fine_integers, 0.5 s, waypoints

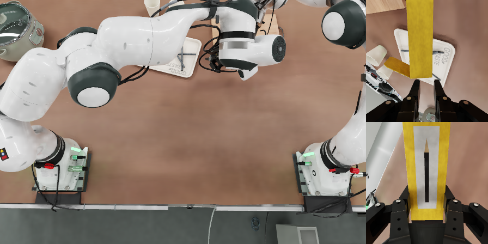R 385 -187 112, -82 29 -49, 57 44 -70, 45. L 367 -65 198, 46 46 -76, -89 23 -40, 22. Camera -222 21 1028, 35 2 -94, 2 -100 -1
38454,-18697,11228,-12363,-16973,3577,4516,36652,-6494,19808,-16067,18196,590,2155

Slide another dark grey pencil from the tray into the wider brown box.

38449,-18705,11242,-12370,-16983,3571,542,39014,193,22802,-15520,19623,580,2165
